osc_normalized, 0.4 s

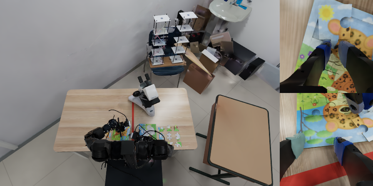R 179 41 15, 25 84 -49, 96 -28 1, 40. L 256 81 16, 7 -35 -93, -98 -20 0, 11. Camera -155 -47 1329, 51 -1 -86, 0 -100 1

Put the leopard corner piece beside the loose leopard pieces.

[0.000, 0.000, 0.000, -0.005, 0.001, 0.000, 0.21, -0.004, -0.017, 0.129, 0.000, 0.005, 0.001, 0.89]
